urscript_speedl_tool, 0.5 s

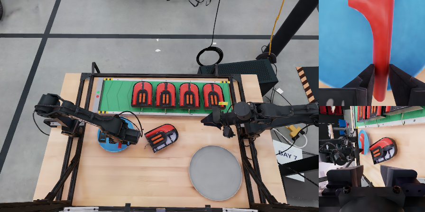R 205 831 293, -86 50 2, 50 86 -1, 36. L -203 973 243, -8 100 3, 100 8 -4, 16. Camera 1034, 0 91 41, 100 0 0

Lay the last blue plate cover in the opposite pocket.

speedl(in_tool([0.000, 0.000, 0.000, 0.00, 0.00, 0.00]), a=5) # right
rq_move(140) # right
speedl(in_tool([0.002, -0.008, -0.097, 0.00, 0.00, 0.00]), a=5) # left
rq_move(219) # left
